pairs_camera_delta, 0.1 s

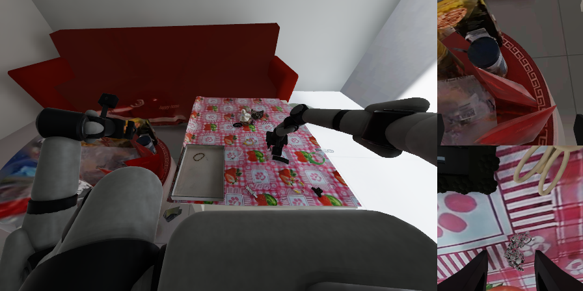R 297 12 727, 4 59 80, -96 -19 19, 32. L -383 -68 520, -11 -8 99, 98 14 12, 89. Base. Camera 544, 0 -70 -72

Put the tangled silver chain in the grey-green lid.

R: position x=+1 y=+0 z=+0 rotation rx=+0.0 ry=+0.0 rz=+0.0 grip=-12 | L: position x=+0 y=+0 z=+0 rotation rx=+0.0 ry=+0.1 rz=+0.0 grip=-1
